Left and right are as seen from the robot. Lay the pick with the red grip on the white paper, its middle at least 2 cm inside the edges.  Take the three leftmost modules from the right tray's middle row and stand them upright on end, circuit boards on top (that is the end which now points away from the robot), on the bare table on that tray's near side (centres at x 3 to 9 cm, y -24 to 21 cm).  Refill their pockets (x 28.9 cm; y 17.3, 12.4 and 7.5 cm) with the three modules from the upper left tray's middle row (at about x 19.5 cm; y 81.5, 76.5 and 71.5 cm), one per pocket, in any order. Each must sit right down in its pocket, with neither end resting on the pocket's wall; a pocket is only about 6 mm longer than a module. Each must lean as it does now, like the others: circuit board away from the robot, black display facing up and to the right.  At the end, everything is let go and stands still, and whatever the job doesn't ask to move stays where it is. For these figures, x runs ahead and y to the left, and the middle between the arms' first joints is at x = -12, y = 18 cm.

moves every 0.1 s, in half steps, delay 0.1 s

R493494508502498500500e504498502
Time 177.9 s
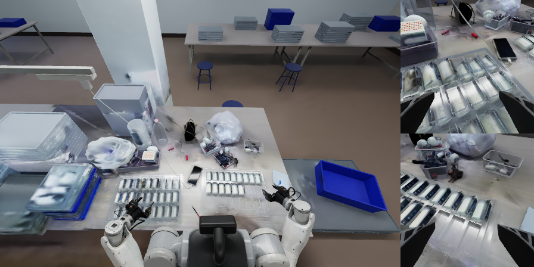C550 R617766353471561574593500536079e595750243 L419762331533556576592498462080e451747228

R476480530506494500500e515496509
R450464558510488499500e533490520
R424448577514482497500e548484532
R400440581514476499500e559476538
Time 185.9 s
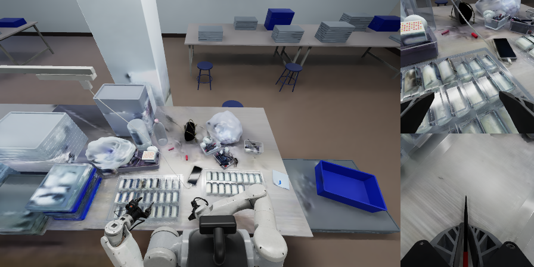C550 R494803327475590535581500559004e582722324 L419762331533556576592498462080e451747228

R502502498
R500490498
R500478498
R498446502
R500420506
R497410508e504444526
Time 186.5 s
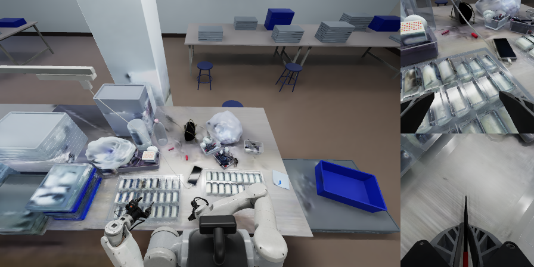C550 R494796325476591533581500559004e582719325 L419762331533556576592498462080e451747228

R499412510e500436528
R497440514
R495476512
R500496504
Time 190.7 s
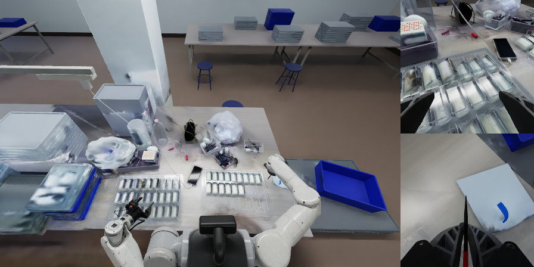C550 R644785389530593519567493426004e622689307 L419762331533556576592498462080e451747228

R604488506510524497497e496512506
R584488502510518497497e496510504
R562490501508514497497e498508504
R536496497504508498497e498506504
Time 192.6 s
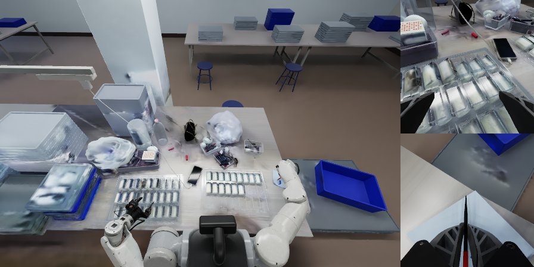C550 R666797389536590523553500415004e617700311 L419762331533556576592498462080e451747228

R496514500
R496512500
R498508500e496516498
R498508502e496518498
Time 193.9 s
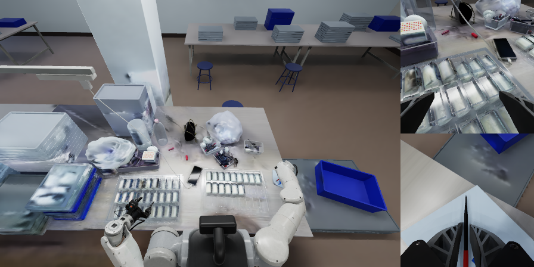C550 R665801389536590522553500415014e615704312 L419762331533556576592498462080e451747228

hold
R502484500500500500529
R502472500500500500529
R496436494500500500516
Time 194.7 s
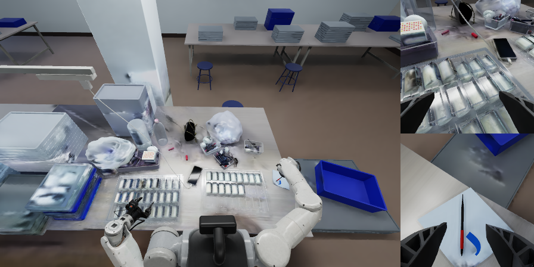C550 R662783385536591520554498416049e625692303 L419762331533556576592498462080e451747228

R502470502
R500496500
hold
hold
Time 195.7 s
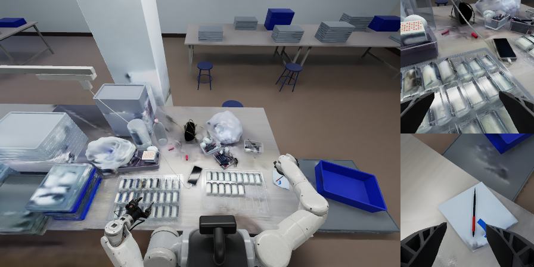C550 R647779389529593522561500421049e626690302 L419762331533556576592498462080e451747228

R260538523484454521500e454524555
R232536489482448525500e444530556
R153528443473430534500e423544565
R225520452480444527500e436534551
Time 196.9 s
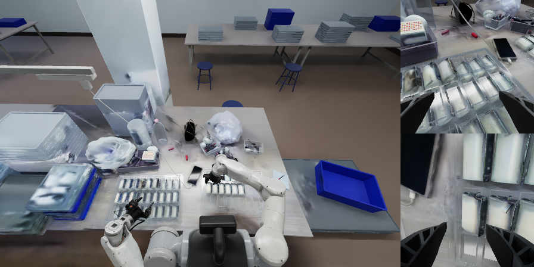C550 R520783366475596491597525499049e596706325 L419762331533556576592498462080e451747228

R498502498
R498502498
R496502498
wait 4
R500514500
R500530500500502500500
R500538498
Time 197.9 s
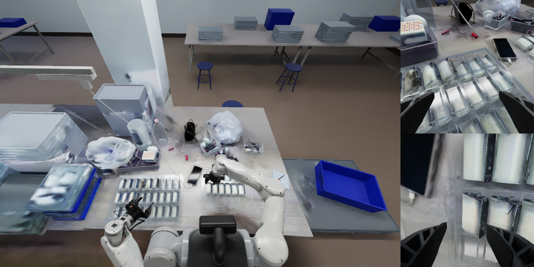C550 R519784366474596490597526498049e595707325 L419762331533556576592498462080e451747228

R500538496500504500500
R500526496e499524492
R502522496e497524492
R502522498
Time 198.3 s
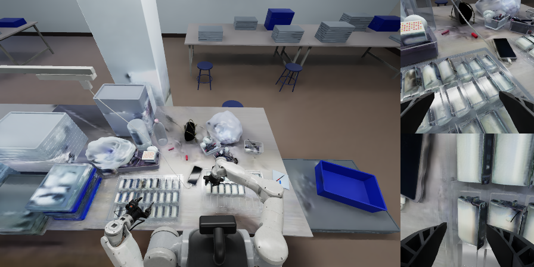C550 R519790366474596491597526497049e595710324 L419762331533556576592498462080e451747228

R500522498
R500512498
R500510498
R500510500
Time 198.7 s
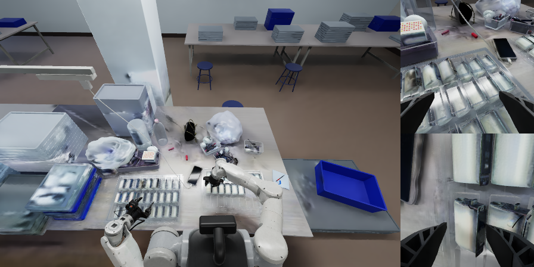C550 R519793366474596491597526496049e594713324 L419762331533556576592498462080e451747228

R502510500
R500510498
R500510498
R500512498
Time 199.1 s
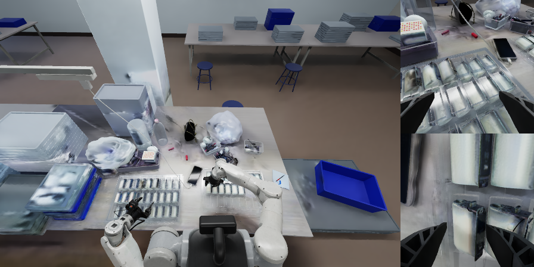C550 R519795366474596491597526496049e594713324 L419762331533556576592498462080e451747228

R502512500
R502508498
R502506498
R502506498
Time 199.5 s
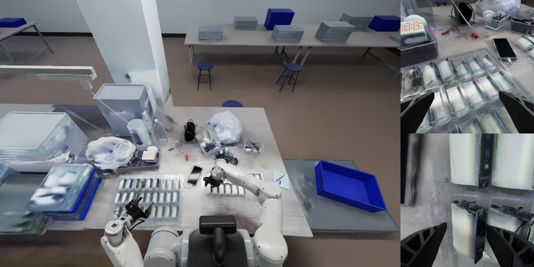C550 R519796366474596491597526497050e593714324 L419762331533556576592498462080e451747228

R502506498
R502506498
R502506498
R502506498
R502506498
R502506498
R502506498
R502506498
R502506498
R502506498
R496502498
R492498499
R490494499
R488490499
R488488499
R486486499
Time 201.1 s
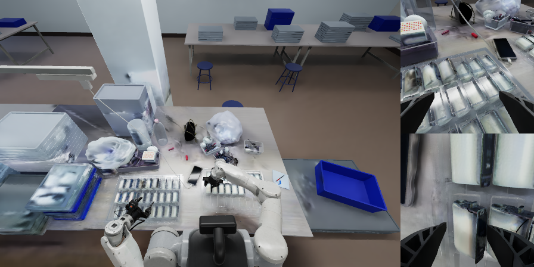C550 R519795366475596491597525496050e593714324 L419762331533556576592498462080e451747228

R488488499
R494490504
R498498504500500500484
R500504502500500500484
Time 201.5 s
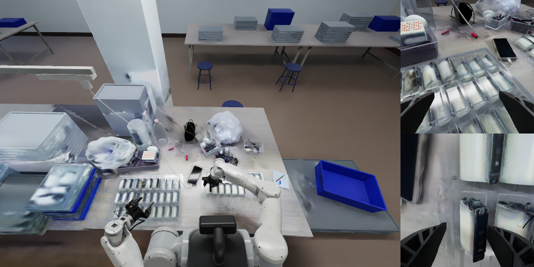C550 R517794365474596490597526496047e592713324 L419762331533556576592498462080e451747228

R502512502500500500481e496516494
R502518500500500500488e496520494
R500514496500500500478
R500506496500500500482
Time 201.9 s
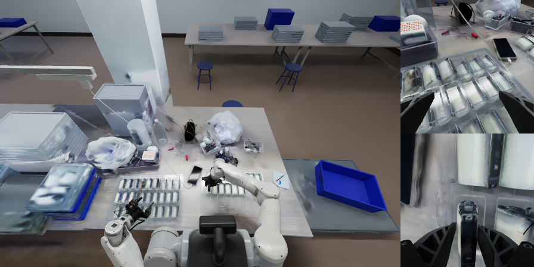C550 R517796366474596491597525496024e592715324 L419762331533556576592498462080e451747228

R498500498500500500487
R498500498500500500487
R498500498500500500487
R498488498
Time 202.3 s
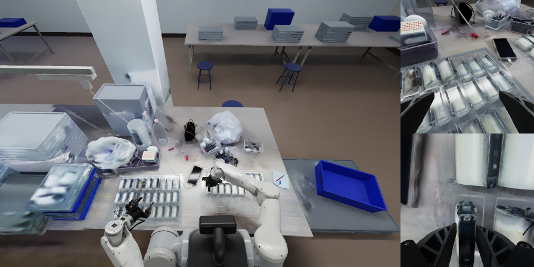C550 R517796366475596491597525496022e592715324 L419762331533556576592498462080e451747228

R498476500
R498446500
R498422502
R500444506
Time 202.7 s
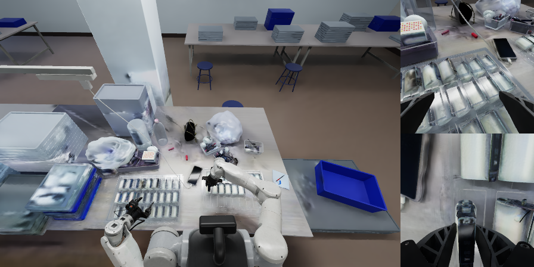C550 R517789364475596490597525496022e593713324 L419762331533556576592498462080e451747228

R505478510
R506498504
R504498502
R504498504
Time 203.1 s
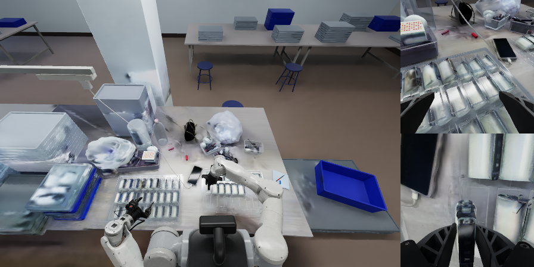C550 R517784365474596491597526497021e595711324 L419762331533556576592498462080e451747228

R504498504
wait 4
R512500479516496503490
R523500460531490508490
R532502442533488510490
R538504443531490508490
R536504440531490508490
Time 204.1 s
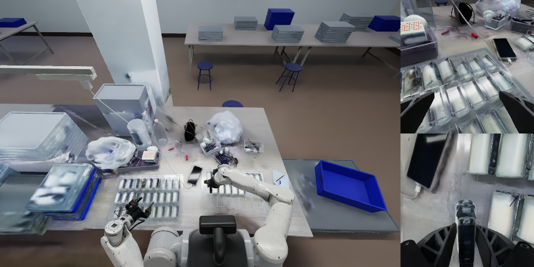C550 R520783359469594511595530509021e608711316 L419762331533556576592498462080e451747228

R537504438533492508490
R537504438533492508490
R537504436531490508490
R537504438531490508490
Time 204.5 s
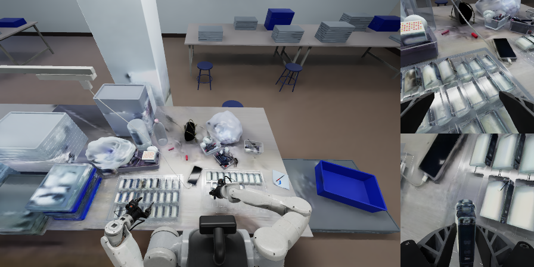C550 R526782349461586533591532525021e622710301 L419762331533556576592498462080e451747228

R537506438531490508490
R537506436532490506490
R539506437530492506490
R537506436529492508490
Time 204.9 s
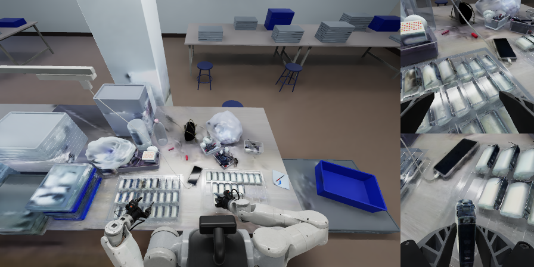C550 R532781339452572551587529541021e631706284 L419762331533556576592498462080e451747228

R537508436531492508490
R537508435530490506490
R535510434530490506490
R537510438532492506490
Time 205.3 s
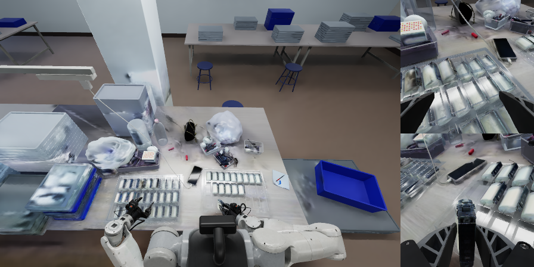C550 R538780329444552564581522554021e636700272 L419762331533556576592498462080e451747228

R533514436530490506490
R531522438530490506490
R527530438530490506490
R511526457516494505490
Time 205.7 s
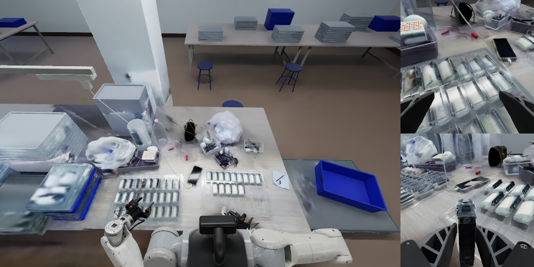C550 R544781318437531571577511563021e636700269 L419762331533556576592498462080e451747228

R503530464508496503490
R500526468514494505490
R502532466512494505490
R500528472508496503490
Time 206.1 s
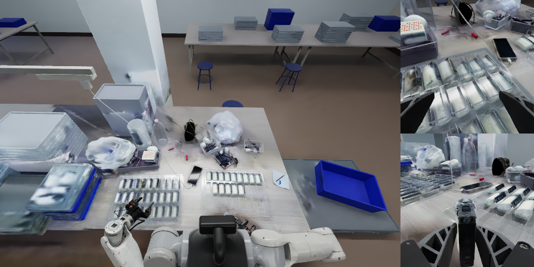C550 R547786312434522572574506566021e635706270 L419762331533556576592498462080e451747228

R498522476506496502490
R497516480506496502490
R497514486506498502490
R495512492
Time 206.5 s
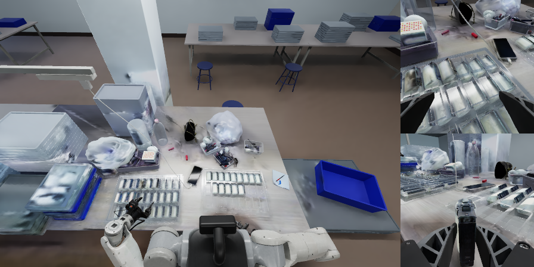C550 R548790308432517572573503569021e633712271 L419762331533556576592498462080e451747228

R494510494
R496508498
R496506498
R496508498
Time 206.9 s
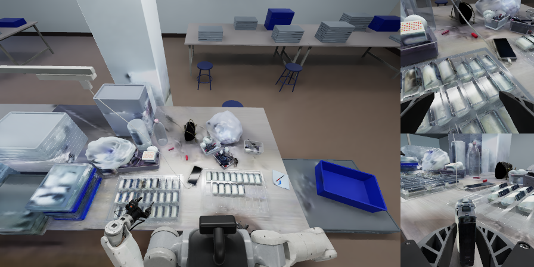C550 R548792307432516571573502569021e632714271 L419762331533556576592498462080e451747228

R496508498
R496504500
R496502498
R498502498
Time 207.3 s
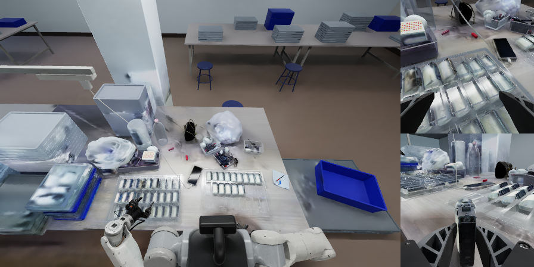C550 R547793307432515572573503569021e631716271 L419762331533556576592498462080e451747228

hold
R498502498
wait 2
R498500498498500500530
R498500498498500500530
R500498500500500500522
R500496500500500500505
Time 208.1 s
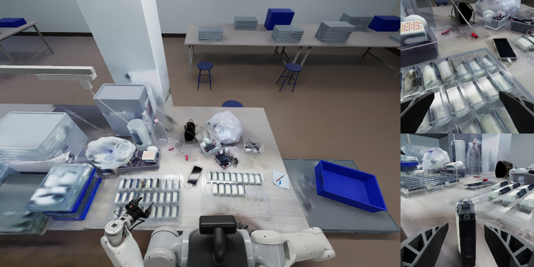C550 R547794307432516571573503569047e631715271 L419762331533556576592498462080e451747228

R504452494
R511408491
R514410505496502498500
R513430519490504495500
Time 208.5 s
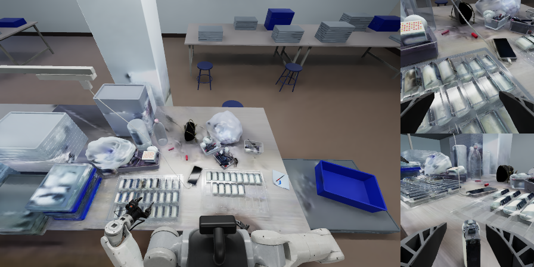C550 R547783305431516571572505569050e634707268 L419762331533556576592498462080e451747228

R503462536478508492500
R499486548471510490500
R490492557471510492500
R488494559470512494500
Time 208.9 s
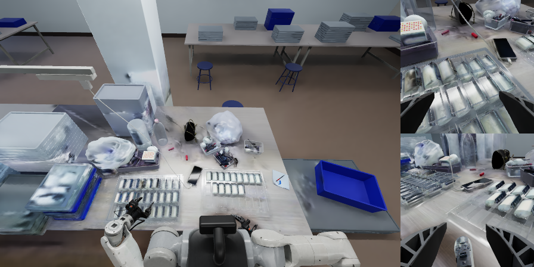C550 R547778311436534569576513564050e637694265 L419762331533556576592498462080e451747228

R484494561470510494500
R482494561468510494500
R482492561470510494500
R478492561470508494500
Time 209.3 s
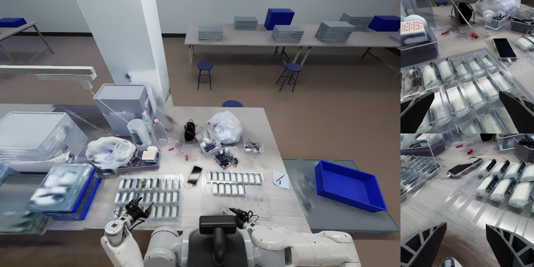C550 R545780322445556562582523552050e637693266 L419762331533556576592498462080e451747228

R477492563470508494500
R473490562472508494500
R473492562472508494500
R473494564472508494500
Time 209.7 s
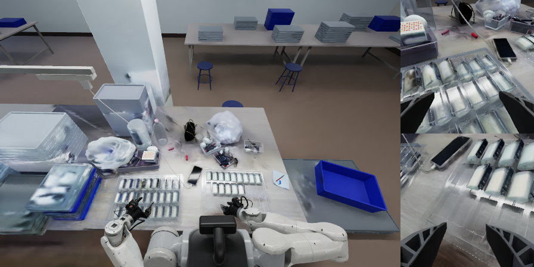C550 R542782332454574549588529538050e636698274 L419762331533556576592498462080e451747228

R473494564470508494500
R471494562470506494500
R471494564472506494500
R471494564470508494500
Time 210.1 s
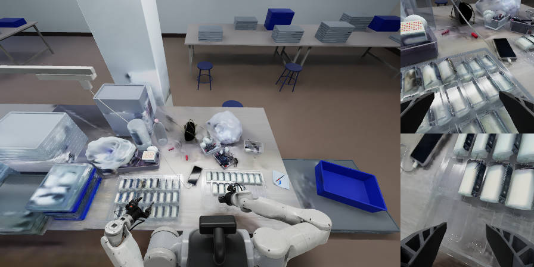C550 R539783343462587532592531524050e630705288 L419762331533556576592498462080e451747228

R471494562468508494500
R471494564470508494500
R474496558474508494500
R476496550478506496500
